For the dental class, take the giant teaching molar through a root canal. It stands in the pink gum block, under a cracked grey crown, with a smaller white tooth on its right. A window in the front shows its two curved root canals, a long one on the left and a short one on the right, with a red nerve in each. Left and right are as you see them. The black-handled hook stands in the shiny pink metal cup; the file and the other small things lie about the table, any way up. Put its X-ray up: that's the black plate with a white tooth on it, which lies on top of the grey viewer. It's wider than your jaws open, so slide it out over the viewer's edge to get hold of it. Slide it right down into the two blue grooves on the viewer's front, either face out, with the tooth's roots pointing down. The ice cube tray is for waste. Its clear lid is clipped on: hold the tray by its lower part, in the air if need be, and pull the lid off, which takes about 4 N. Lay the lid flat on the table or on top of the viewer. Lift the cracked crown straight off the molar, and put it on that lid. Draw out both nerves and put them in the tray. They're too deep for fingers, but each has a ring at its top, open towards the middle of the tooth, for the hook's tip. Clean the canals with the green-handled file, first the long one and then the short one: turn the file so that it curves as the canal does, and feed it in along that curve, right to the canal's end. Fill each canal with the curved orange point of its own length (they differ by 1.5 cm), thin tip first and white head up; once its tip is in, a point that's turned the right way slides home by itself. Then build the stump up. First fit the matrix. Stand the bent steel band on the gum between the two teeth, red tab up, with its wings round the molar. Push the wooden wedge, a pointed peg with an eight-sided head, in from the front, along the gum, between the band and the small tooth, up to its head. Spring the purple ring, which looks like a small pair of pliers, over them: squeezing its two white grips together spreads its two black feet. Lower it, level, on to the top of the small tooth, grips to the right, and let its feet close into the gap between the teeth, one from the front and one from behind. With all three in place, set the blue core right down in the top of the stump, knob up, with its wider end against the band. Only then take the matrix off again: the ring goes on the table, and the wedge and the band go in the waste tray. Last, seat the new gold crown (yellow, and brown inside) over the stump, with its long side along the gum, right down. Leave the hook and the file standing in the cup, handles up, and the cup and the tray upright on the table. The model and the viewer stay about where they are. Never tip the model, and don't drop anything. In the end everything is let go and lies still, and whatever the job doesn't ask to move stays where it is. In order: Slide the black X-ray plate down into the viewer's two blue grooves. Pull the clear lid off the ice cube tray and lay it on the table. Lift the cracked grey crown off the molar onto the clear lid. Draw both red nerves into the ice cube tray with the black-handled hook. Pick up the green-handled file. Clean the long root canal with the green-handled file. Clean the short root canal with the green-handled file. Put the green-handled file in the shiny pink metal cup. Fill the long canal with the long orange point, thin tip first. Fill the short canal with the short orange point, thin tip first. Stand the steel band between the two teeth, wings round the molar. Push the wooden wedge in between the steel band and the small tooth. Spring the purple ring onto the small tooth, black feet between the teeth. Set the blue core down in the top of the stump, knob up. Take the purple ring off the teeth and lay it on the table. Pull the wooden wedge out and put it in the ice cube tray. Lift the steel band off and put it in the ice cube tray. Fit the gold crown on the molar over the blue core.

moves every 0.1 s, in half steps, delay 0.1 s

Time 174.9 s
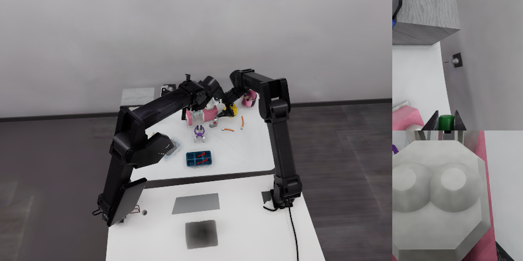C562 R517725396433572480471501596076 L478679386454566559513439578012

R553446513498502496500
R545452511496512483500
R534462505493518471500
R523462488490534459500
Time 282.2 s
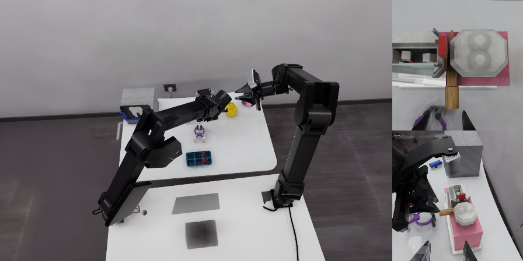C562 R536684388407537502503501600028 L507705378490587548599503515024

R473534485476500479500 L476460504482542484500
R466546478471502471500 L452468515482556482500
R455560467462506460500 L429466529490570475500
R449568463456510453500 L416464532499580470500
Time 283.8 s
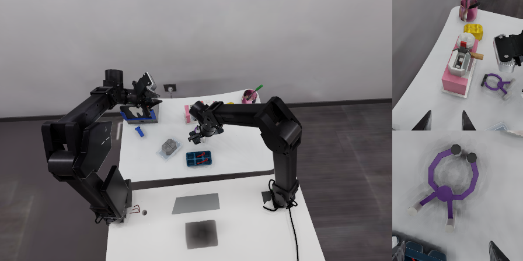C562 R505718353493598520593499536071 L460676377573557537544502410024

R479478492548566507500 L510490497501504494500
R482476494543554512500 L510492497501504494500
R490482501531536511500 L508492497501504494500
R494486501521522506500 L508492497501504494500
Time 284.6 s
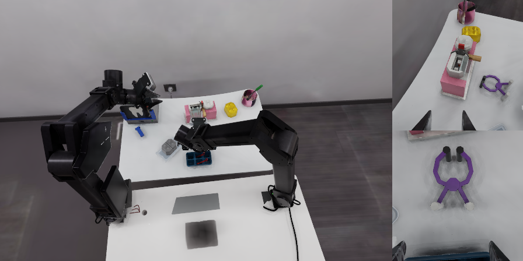C562 R500715347499589545600500501071 L461675377575556536543501410024

R503494512508504499500 L502496500
R503492512508504499500
R501494510506502499500
R499496506
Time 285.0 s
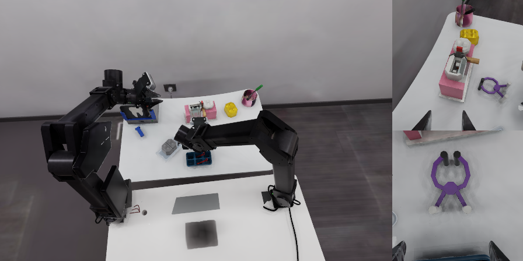C562 R500715349500588548600500500071 L461675377576555536542501409024

hold
hold
hold
hold
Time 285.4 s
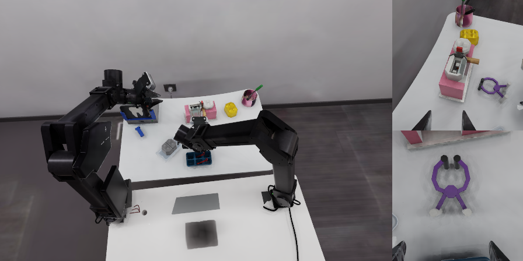C562 R500714349500587548600500500071 L461675377576555536542501409024

R499514510
R498528518502498502500
R499542526
R499550530
R500544524
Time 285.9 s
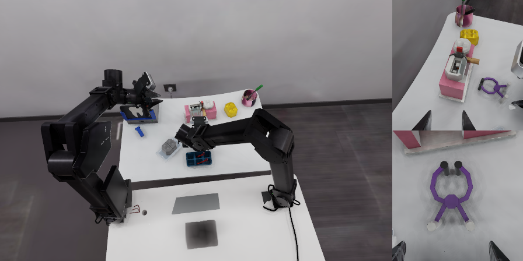C562 R500721354500587550600501500071 L461675377576555536542501409024

R499534514498498500500
R499524508
R499522506496500500500
R500514502
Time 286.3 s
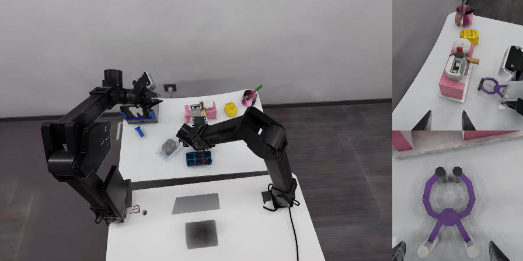C562 R500725357500587550600500500071 L461675377576555536542501409024

R500508496
R500504496498500500460
R500504496498500500460
R500504496498498500460
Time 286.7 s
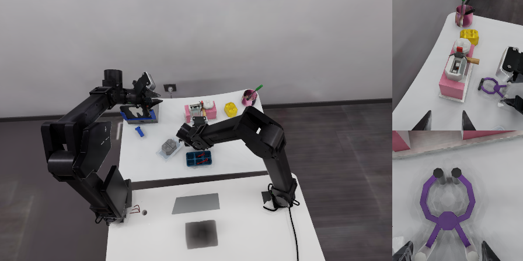C562 R500726357500587550600500499039 L461675377576555536542501409024

R500504496498498500460
R500504496498498500472
R500504496498500500480
R500504496498500500480
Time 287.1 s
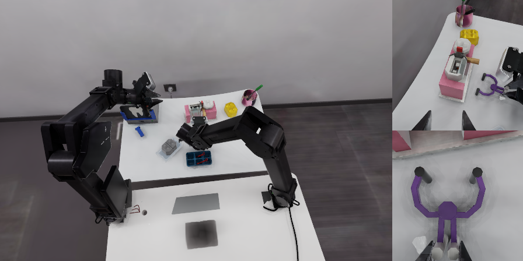C562 R500726357500587550600500500020 L461675377576555536542501409024

R500504496498500500480
R500504496
R500502496
R500502496
R500502496
R500502496
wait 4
R502484496
R504466496498500498490
R502448498
R499434510504500500490
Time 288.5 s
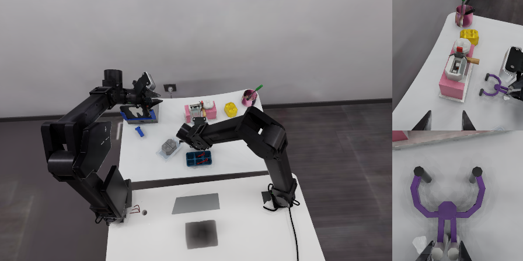C562 R501723354502589546600498501020 L461675377576555536542501409024

R499428512502494498490
R503428510498488496490
R511416511493476491490
R517404512487466487490
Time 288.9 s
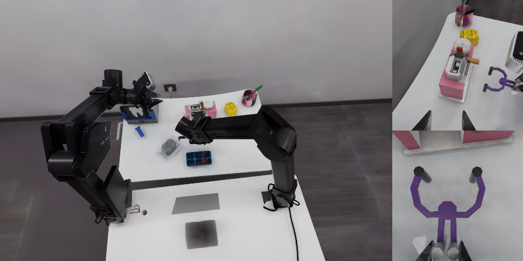C562 R501711354500591541600496509020 L461675377576555536542501409024

R531382515483452484490
R543370516480442484490
R550368523477432488490
R554376527475424489490
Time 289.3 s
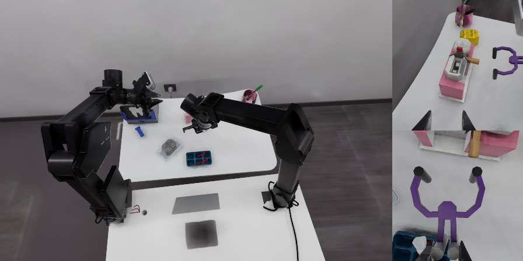C562 R507688357496597526591493541020 L461675377576555536542501409024

R549398535478416496490
R544416541482412502490
R533454556487410511490
R525478567494410519490
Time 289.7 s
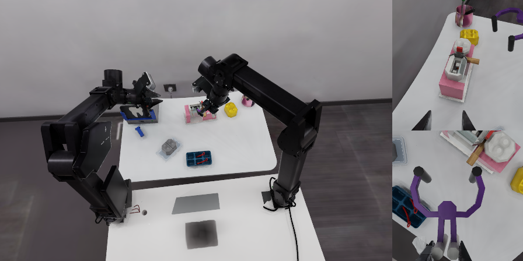C562 R515672366485599505560505580020 L461675377576555536542501409024

R517512586505410531490
R514532600514412538490
R512550602522422538490
R508558597526432537490
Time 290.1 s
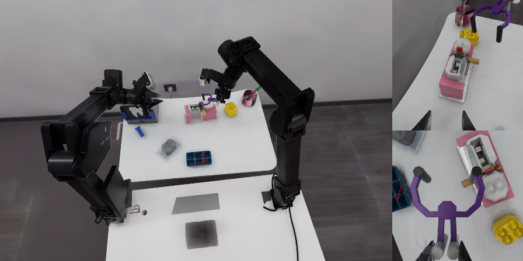C562 R519680383465593492512513598020 L461675377576555536542501409024

R506554583527446529490
R509550571526458525490
R505532547518476516490
R503520532511488509490
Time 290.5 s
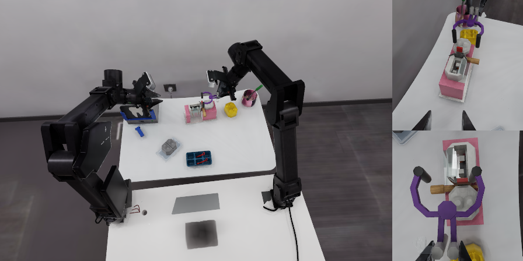C562 R521692395453588490485504599020 L461675377576555536542501409024

R498504518508494505490
R499496514508496503490
R501490512508498503490
R501488512508500503490
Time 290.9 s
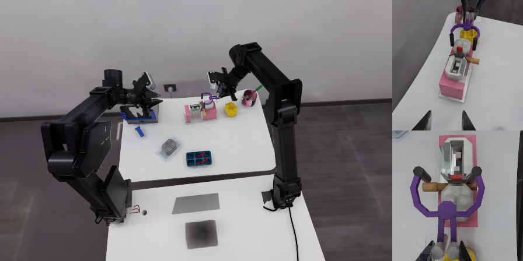C562 R520694395453587489483503598020 L461675377576555536542501409024

R501490512506500503490
R501490512506500503490
R501490508
R500496504
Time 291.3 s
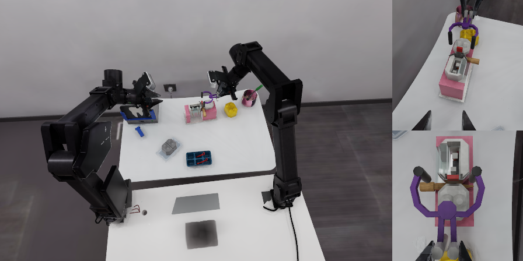C562 R521693397452587491483501598020 L461675377576555536542501409024

R500496502
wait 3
R502508502500500498490
R504518504500500496490
R503528506
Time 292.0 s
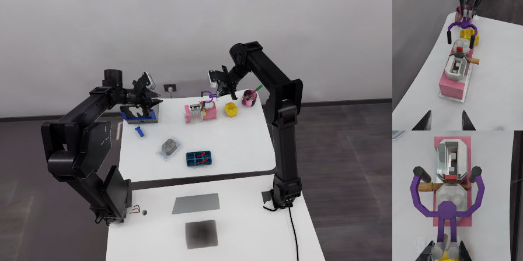C562 R520694397452587492483500598020 L461675377576555536542501409024

R502536504
R504542502
R504544502
R504538502
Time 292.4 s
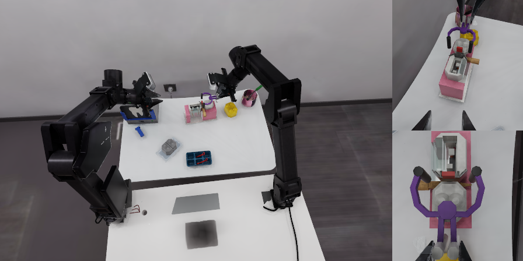C562 R520699397452587491482500598020 L461675377576555536542501409024

R504532500
R504524500
R504520498
R504516500
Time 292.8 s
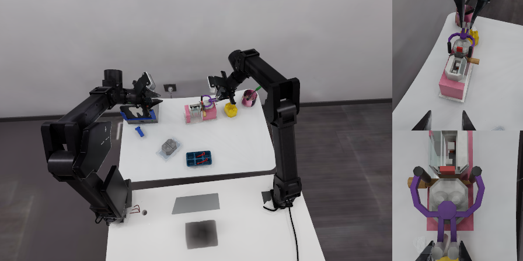C562 R520702397452587491482500598020 L461675377576555536542501409024

R504512500
R504508500
R504508500
R504508500
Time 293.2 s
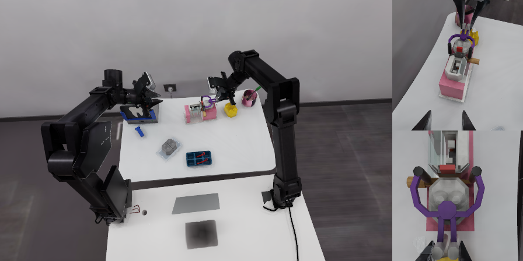C562 R520703397452587492482500598020 L461675377576555536542501409024

R504508500
R502506500
R500504500
hold
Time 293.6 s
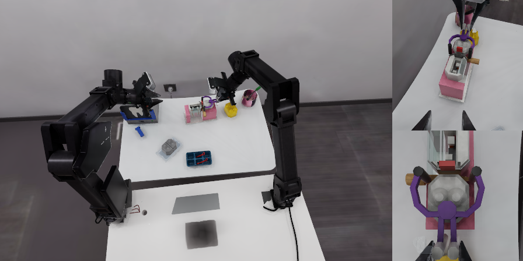C562 R521704397453588491483500598020 L461675377576555536542501409024

hold
hold
R498500500500500500514 L498510498495492506515
R498500498500500500506 L494518495491484509515
